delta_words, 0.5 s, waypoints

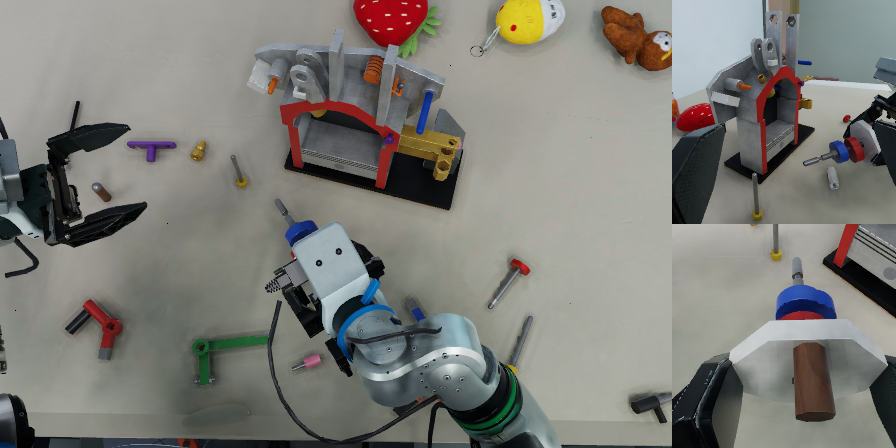R -21 585 184, -39 59 70, 85 -5 52, 66. L -199 482 243, 94 -11 33, 33 -1 -95, 82. Camera 663, 0 93 36, 100 0 0

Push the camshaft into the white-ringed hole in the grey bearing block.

R right 87 down 2 near 8 tipaway 6 cw 25 tipleft 3 close 41 L right 0 tipaway 0
